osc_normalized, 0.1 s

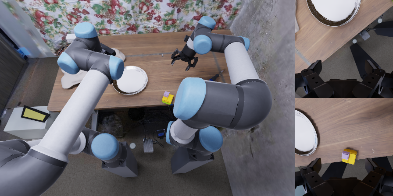R 437 -172 226, -8 32 -94, -32 -90 -28, 85. L 330 252 299, -2 0 -100, -65 -76 1, 85. Camera -188 48 968, 50 -1 -87, -7 -100 -2

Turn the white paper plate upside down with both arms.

[0.142, 0.154, -0.143, 0.147, -0.041, 0.118, -1.00, 0.000, 0.000, 0.000, 0.000, 0.000, 0.000, -1.00]
